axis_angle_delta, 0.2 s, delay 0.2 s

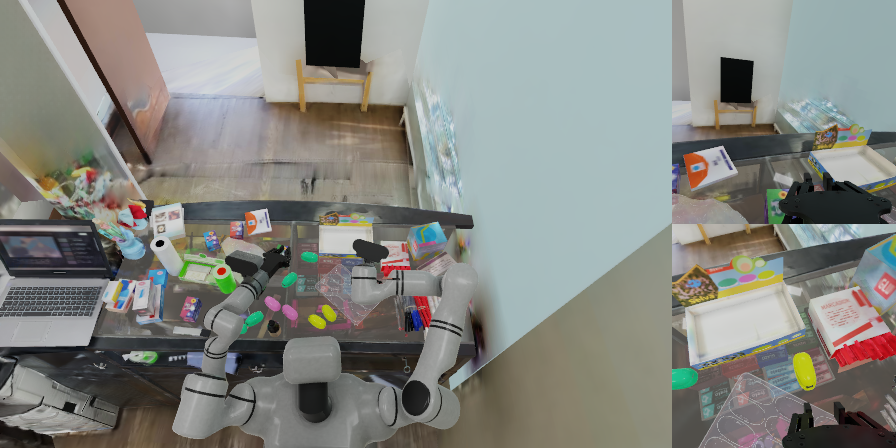R 393 -143 68, 43 -12 -89, -29 -96 -2, 30. L 471 121 120, 85 -36 -38, -33 -93 15, 19. Camera -145 -20 1156, 57 -2 -82, 1 -100 3

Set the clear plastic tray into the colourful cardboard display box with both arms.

right position: -6.2 1.1 0.0; rotation: 0.16 0.41 -0.90 6.6; gripper: 3.0
left position: -2.7 -5.0 -2.4; rotation: -0.10 0.50 -0.86 8.2; gripper: 1.8
